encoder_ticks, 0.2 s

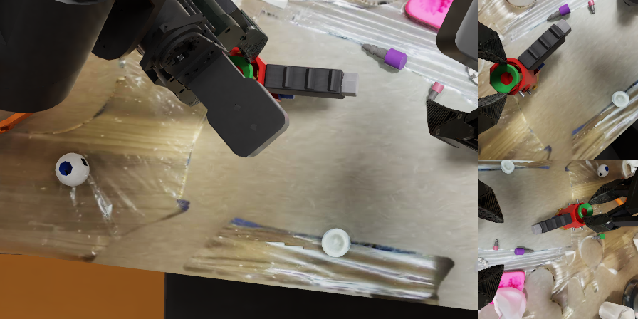R joints -34 -89 72 -134 -46 24 12, 283 -211 175, 24 52 -82, 91 -42 0, 55. L joints -95 11 -127 -115 25 46 -38, 303 4 123, -1 0 -100, -65 76 1, 39. Camera 146 -210 901, 8 25 -96, 2 -97 -25
1667,1035,2862,527,1526,2322,2182,55,968,2178,598,740,2336,2574,1612,39

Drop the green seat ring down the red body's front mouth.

1667,1035,2862,527,1526,2322,2182,55,968,2173,599,743,2335,2577,1612,0
